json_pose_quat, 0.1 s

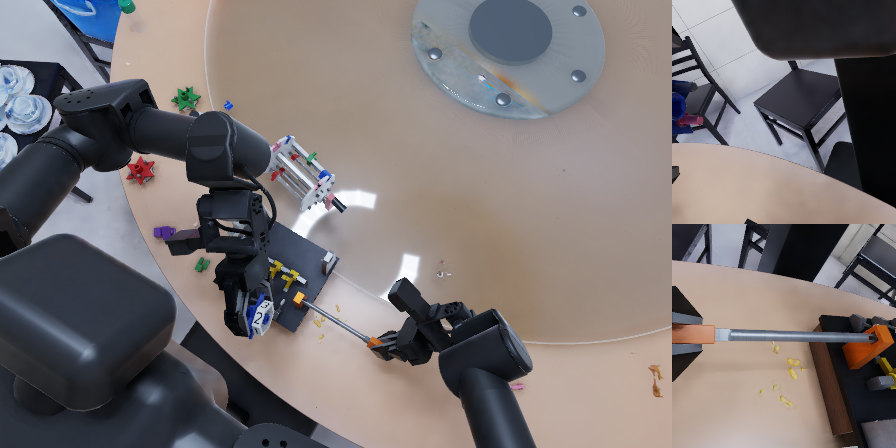R 225 -293 113, -45 47 -76, 86 1 -51, 14. L 142 -69 277, -59 -49 -64, 71 8 -70, 83. Camera 162 -221 1010, 26 16 -95, 52 -85 0
{"right": {"position": [0.225, -0.293, 0.113], "rotation": [0.347, -0.704, -0.620, 0.014], "gripper": 0.014}, "left": {"position": [0.142, -0.069, 0.277], "rotation": [0.097, -0.540, -0.727, 0.412], "gripper": 0.083}}

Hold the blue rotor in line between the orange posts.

{"right": {"gripper": 0.000}, "left": {"position": [0.147, -0.068, 0.261], "rotation": [0.059, -0.581, -0.734, 0.346], "gripper": 0.042}}
